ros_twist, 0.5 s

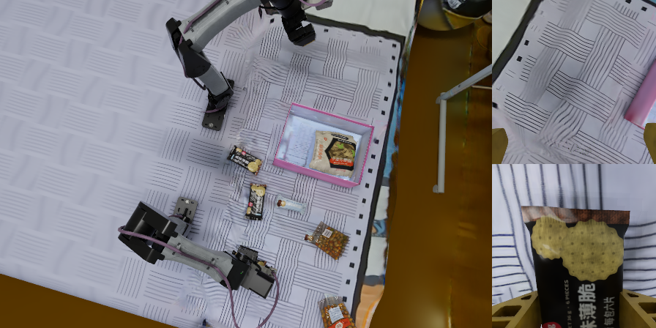R 244 -282 46, 12 1 -99, -7 -100 -2, 50. L 218 407 321, 44 26 -86, 51 -86 0, 94. Camera 215 -168 1097, -5 19 -98, 96 27 0

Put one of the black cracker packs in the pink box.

right_twist: {linear: {x: 0.080, y: 0.199, z: 0.189}, angular: {x: -0.02, y: -0.20, z: -0.07}}
right_gripper: {position: 0.048}
left_twist: {linear: {x: 0.000, y: 0.000, z: 0.000}, angular: {x: 0.00, y: 0.00, z: 0.00}}
left_gripper: {position: 0.094}
